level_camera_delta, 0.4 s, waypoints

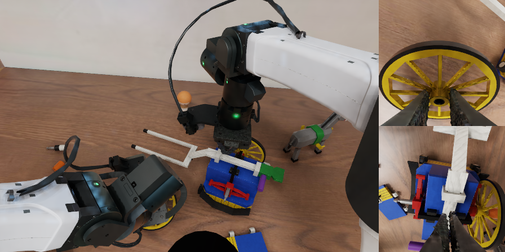R 93 418 344, 0 100 0, 16 0 99, 0. L -73 496 253, 11 83 54, 96 -23 16, 19. Camera 567, 2 71 70, 100 -3 0

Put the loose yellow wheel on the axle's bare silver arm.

R500500500500500500500 L570489487553519484483
